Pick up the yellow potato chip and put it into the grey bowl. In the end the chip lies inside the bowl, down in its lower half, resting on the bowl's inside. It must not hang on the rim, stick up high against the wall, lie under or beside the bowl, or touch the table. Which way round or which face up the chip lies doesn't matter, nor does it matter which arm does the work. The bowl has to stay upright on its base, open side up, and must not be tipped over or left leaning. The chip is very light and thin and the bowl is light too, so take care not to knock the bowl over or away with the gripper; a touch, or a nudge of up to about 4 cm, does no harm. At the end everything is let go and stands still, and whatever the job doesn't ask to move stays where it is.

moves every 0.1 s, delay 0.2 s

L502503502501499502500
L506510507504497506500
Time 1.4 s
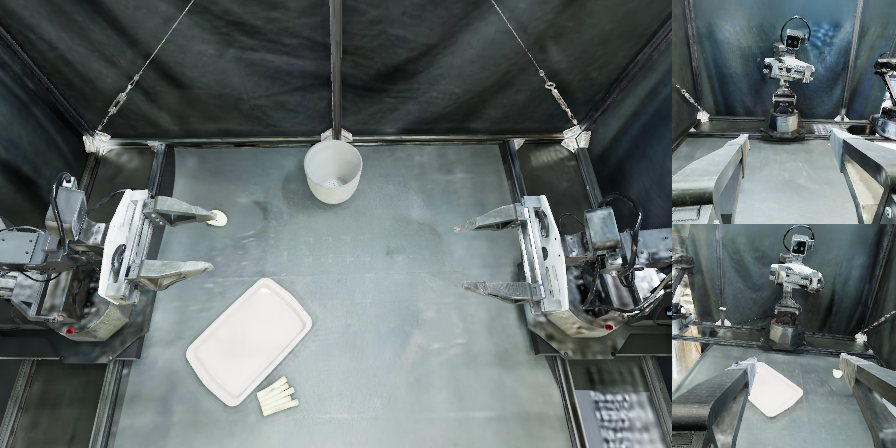C565 R543622299400495495495490599065 L462619304599489506505493400066

L512520516507494512500
L517531526510491519500
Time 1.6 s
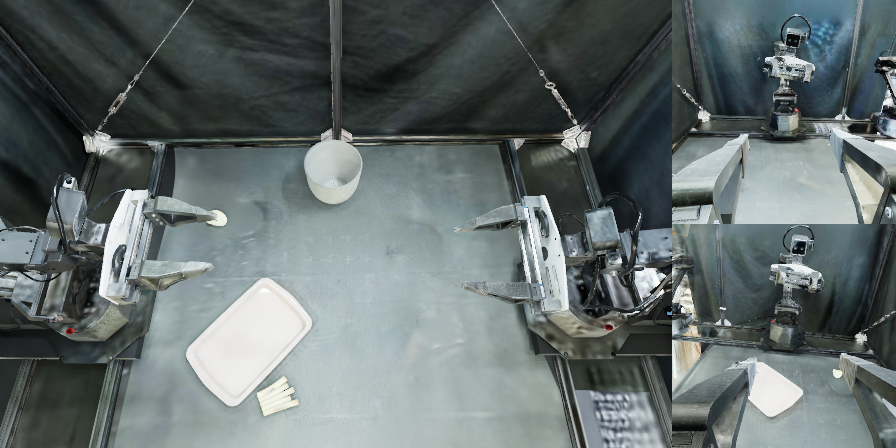C565 R543622299400495495495490599065 L463621304599492507506496400066

L518539535513490525500
L516547543515490531500
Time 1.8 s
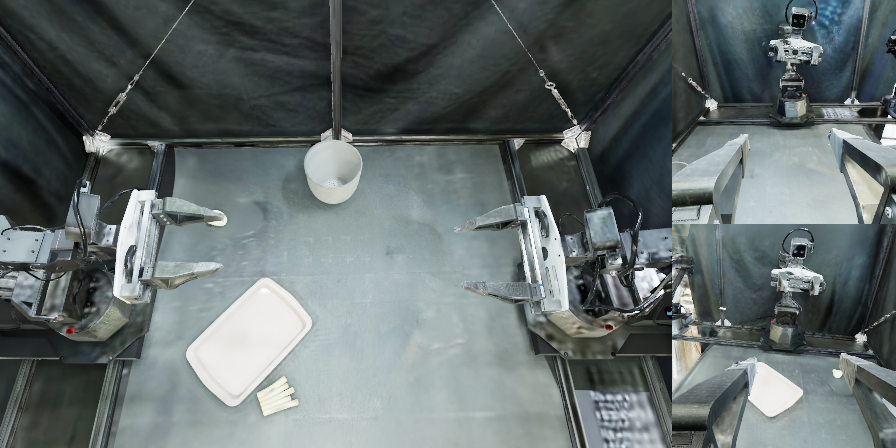C565 R543622299400495495495490599065 L465627308599502511511503401066

L510555549515490536500
L502561553514492540500
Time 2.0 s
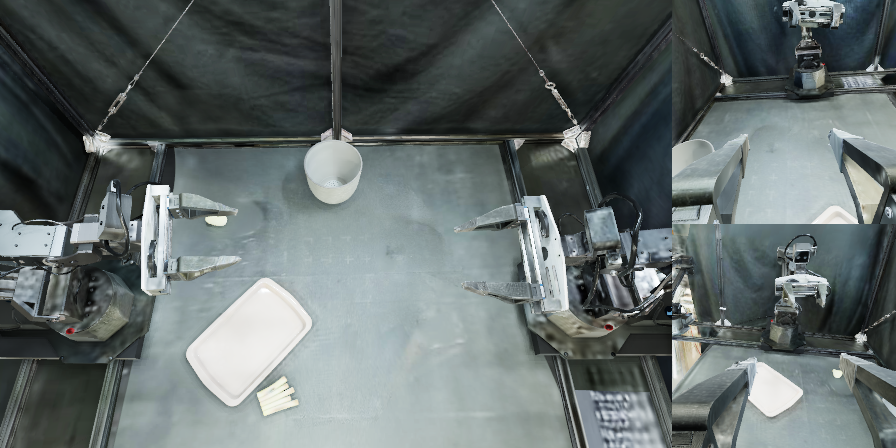C565 R543622299400495495495490599065 L468636315596520518515514402066

L492565554511495543500
L482564553507497544500
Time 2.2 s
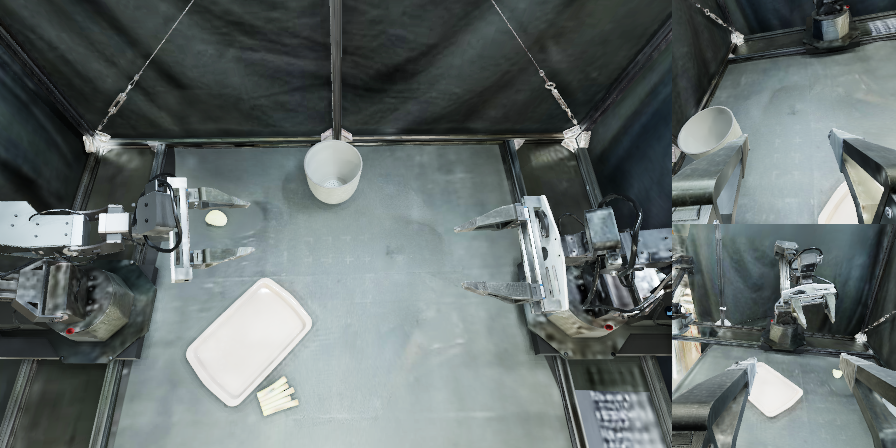C565 R543622299400495495495490599065 L468648324587542525515527405066

L472561548502499544500
L465556542498501542500
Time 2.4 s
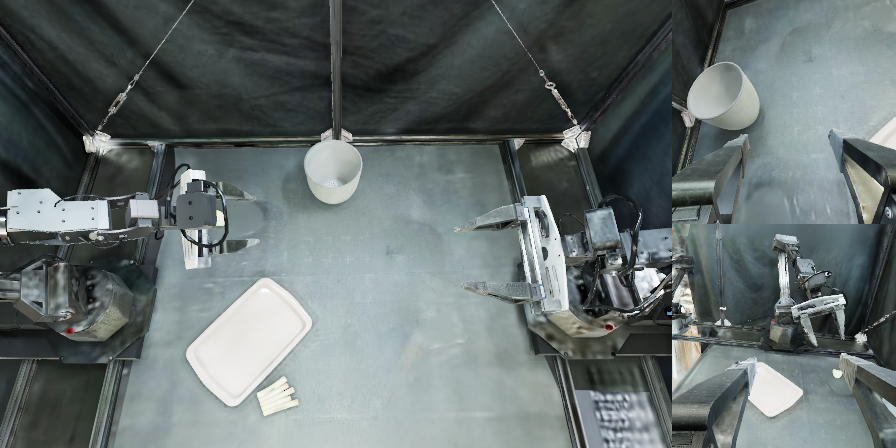C565 R543622299400495495495490599065 L465662333571564529507536407066

L459551536494503540500
L457543528491505536500
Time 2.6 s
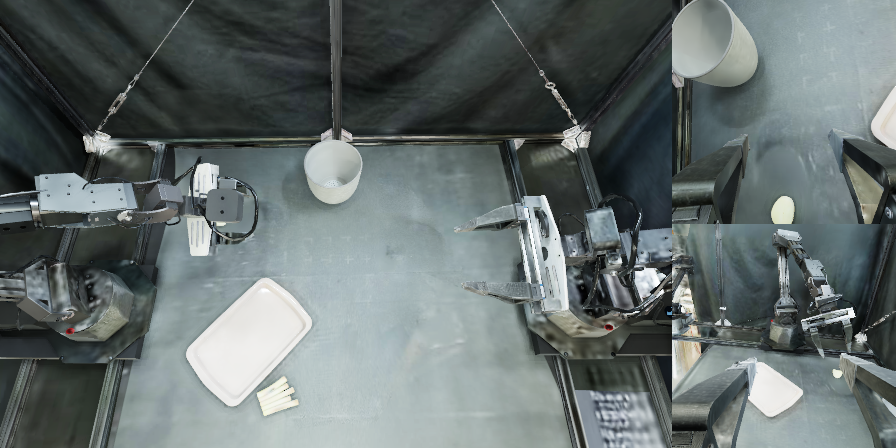C565 R543622299400495495495490599065 L459673340550582528495535406066

L458534522488505531500
L462526516487504525500
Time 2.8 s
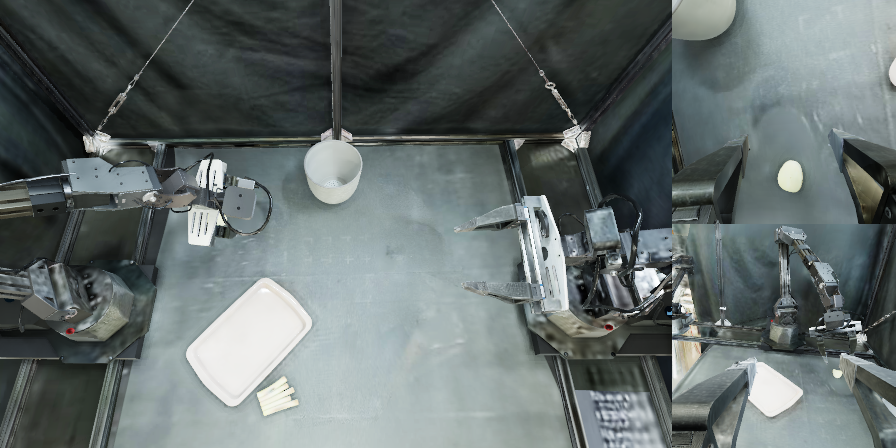C565 R543622299400495495495490599065 L450683345530593522484527405066

L468519511488503519500
L476512507490502513500
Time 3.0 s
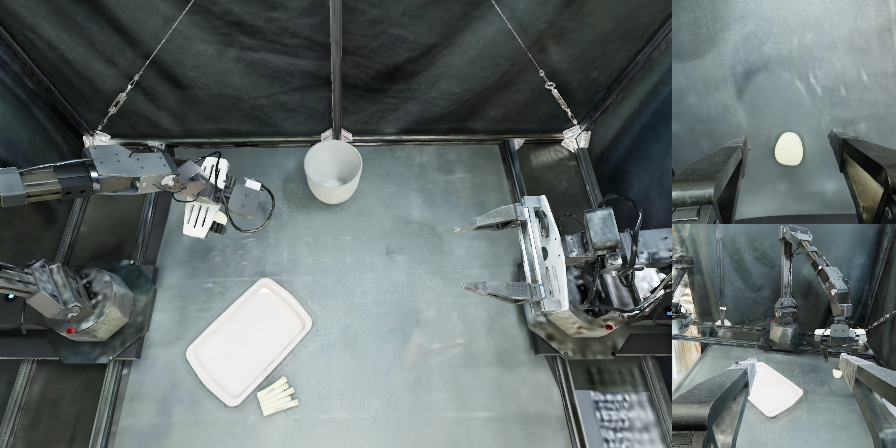C565 R543622299400495495495490599065 L443689348513598512477515404066

L487505505493501508500
L496499503497500503500
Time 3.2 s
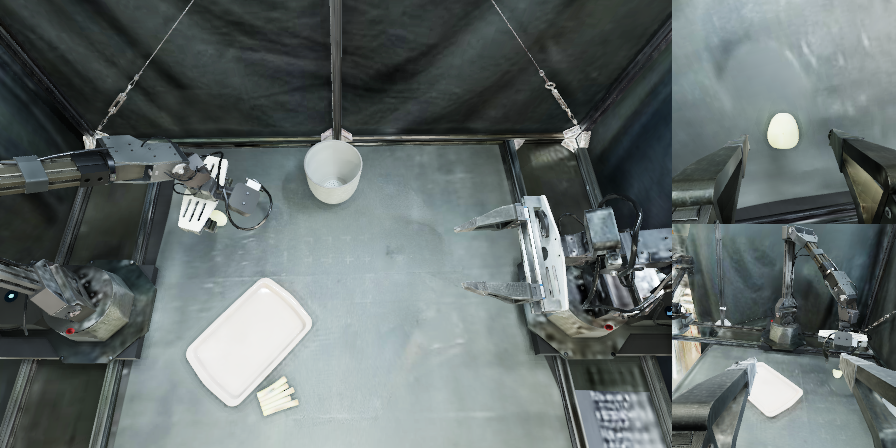C565 R543622299400495495495490599065 L438692349503600505474506404066

L501496502
L502495502
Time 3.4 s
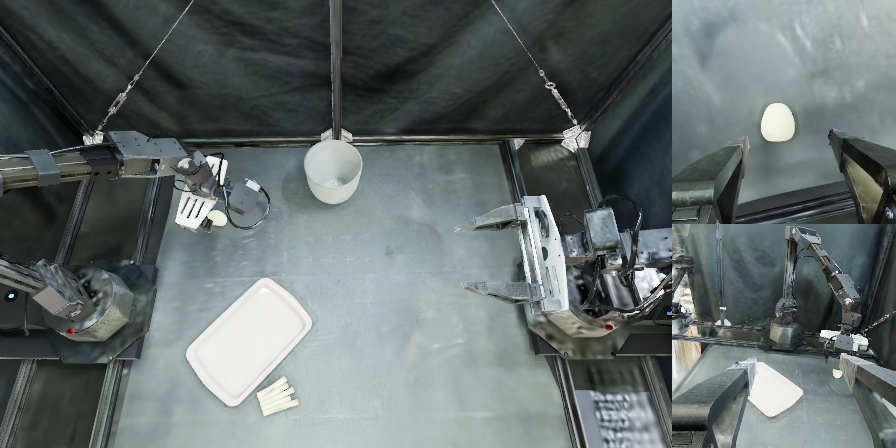C565 R543622299400495495495490599065 L436693349500600502473501404066

L503495502
L503495503
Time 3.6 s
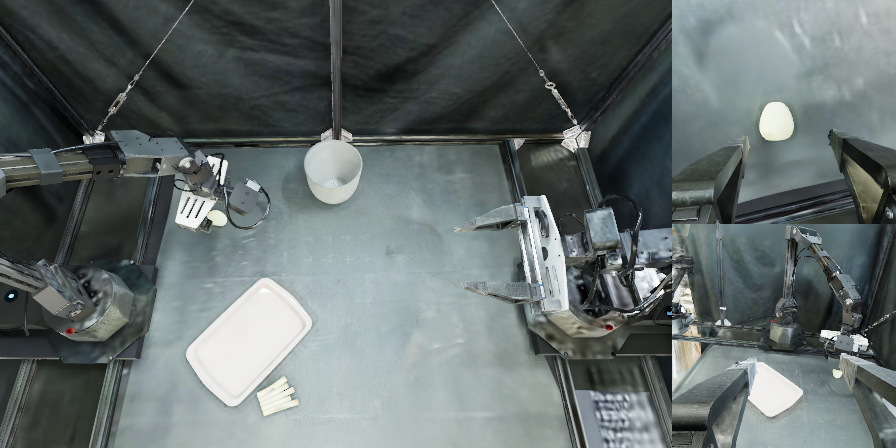C565 R543622299400495495495490599065 L436693349500600502473501404066

L503495502
L502496502
L502496501
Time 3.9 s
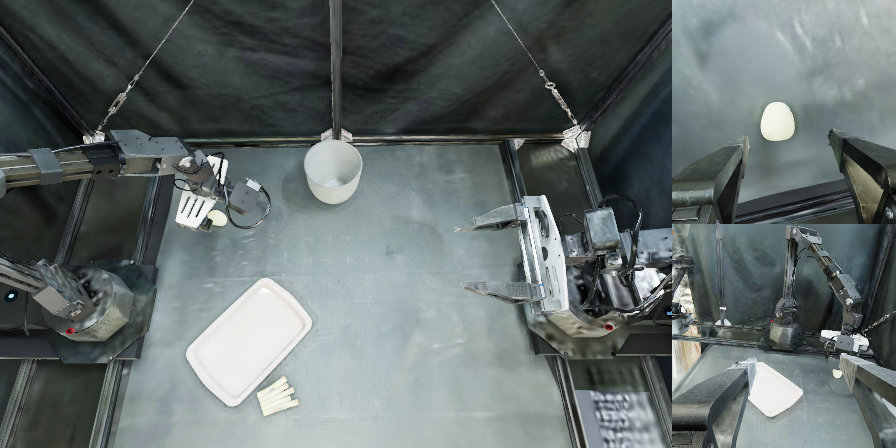C565 R543622299400495495495490599065 L436693349500600502473501404066

L502496502
L500498503
L498500505
L497501505
L497503504
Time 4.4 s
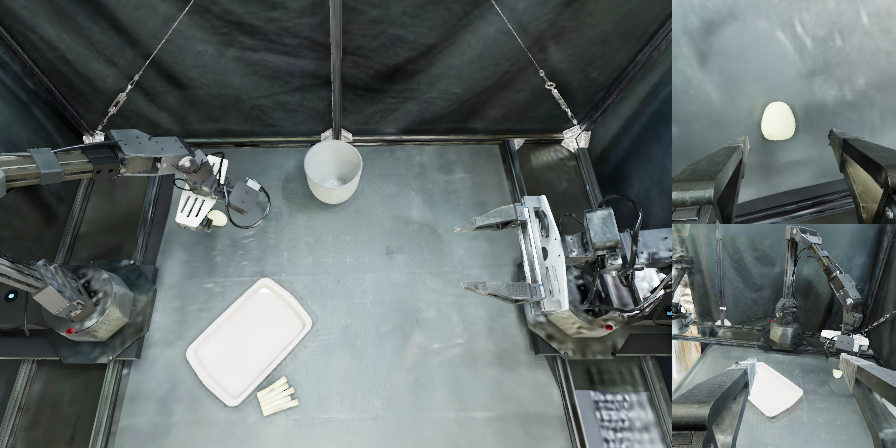C565 R543622299400495495495490599065 L436693350500600502473502404066

L496505502
L495506501
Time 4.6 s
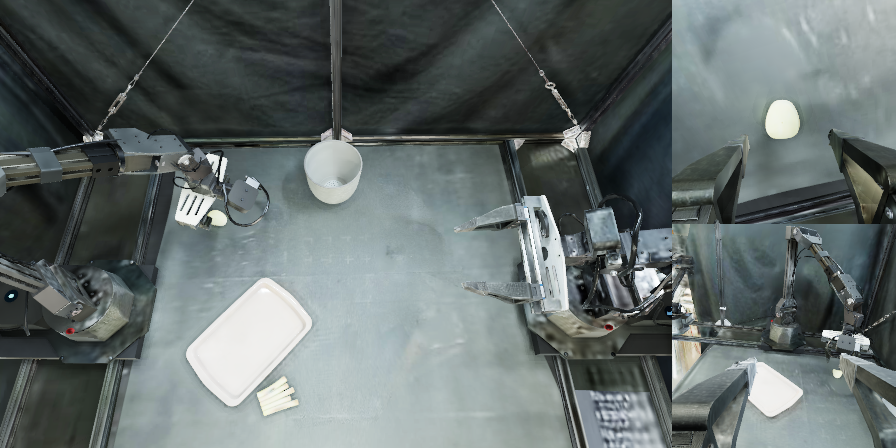C565 R543622299400495495495490599065 L436693350500600502473502404066

L495506501500499499500
L495507500
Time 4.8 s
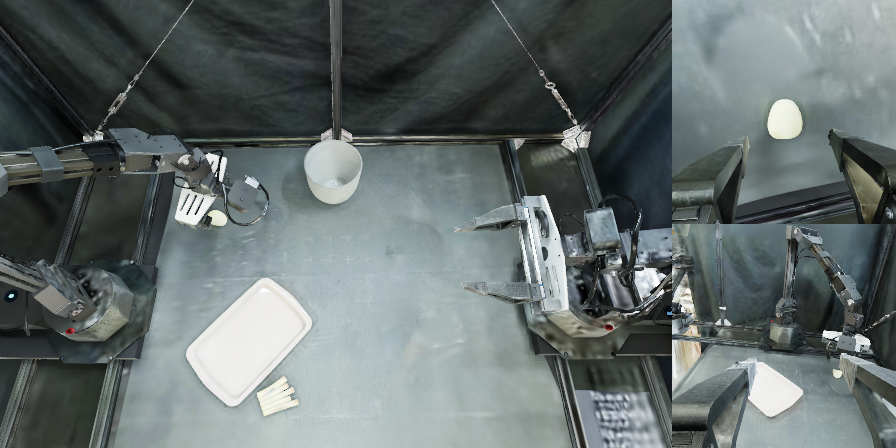C565 R543622299400495495495490599065 L435694351501600503473503404066

L496506500
L497507499
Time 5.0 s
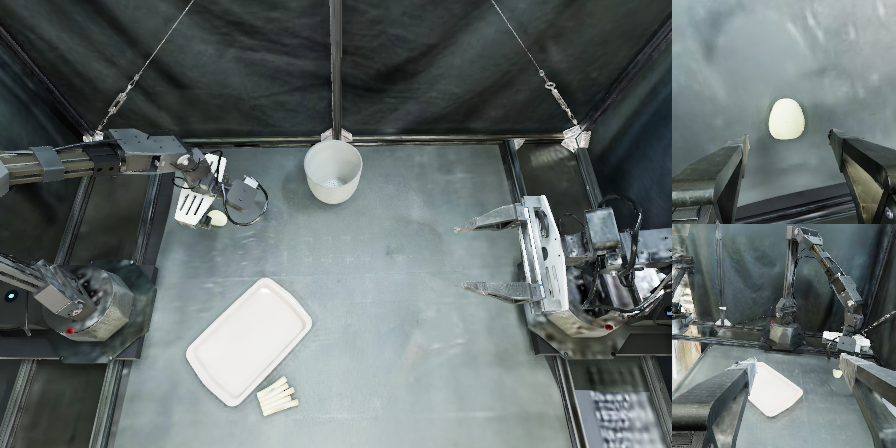C565 R543622299400495495495490599065 L435695352501600503473503404066

L497508499
L497508499
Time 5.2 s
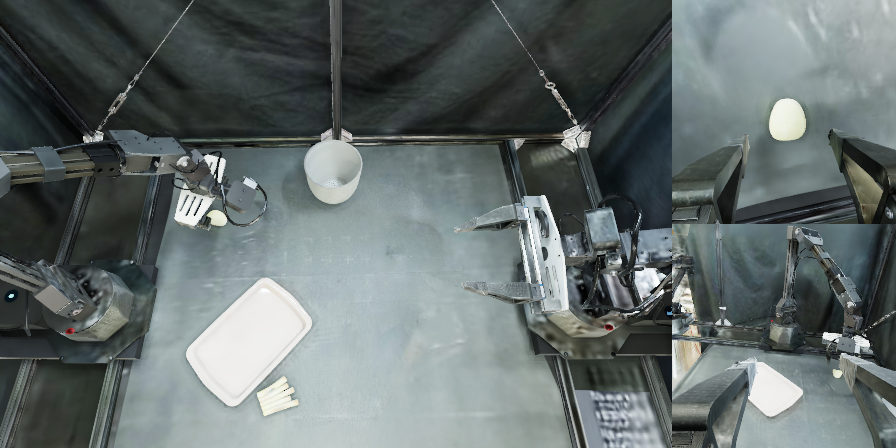C565 R543622299400495495495490599065 L434696352501600503473503404066

L497508499
L497508498
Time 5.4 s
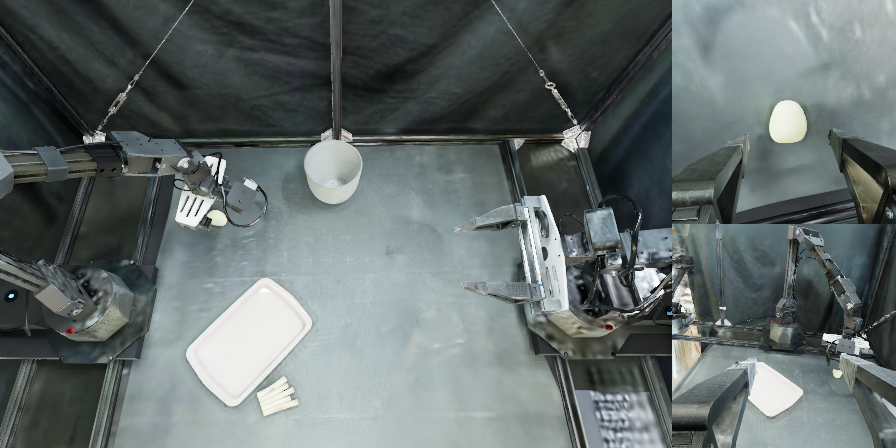C565 R543622299400495495495490599065 L434698352502600503473503404066

L499507498
L498507498
